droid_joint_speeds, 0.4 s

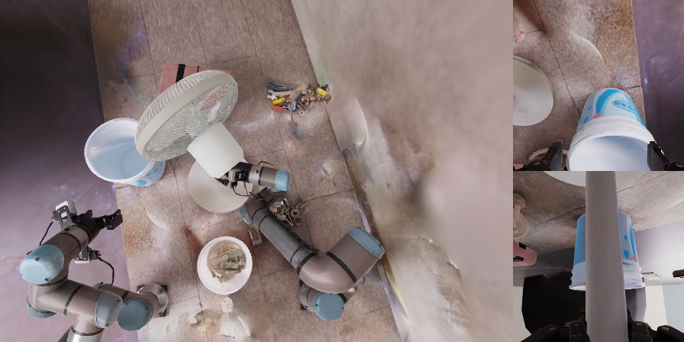R joints -51 -116 -102 19 123 -8, 567 91 327, 27 92 -27, -96 29 3, 37. L joints 71 -126 112 -103 -82 -15, 379 437 420, 48 -2 -88, 1 100 -1, 88. Camera 304 -6 1363, 22 -8 -97, -2 -100 8

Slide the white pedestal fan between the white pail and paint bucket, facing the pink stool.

[0.18, 0.07, -0.10, 0.07, -0.34, 0.11, 1.00, 0.00, 0.00, 0.00, 0.00, 0.00, 0.00, 0.00]
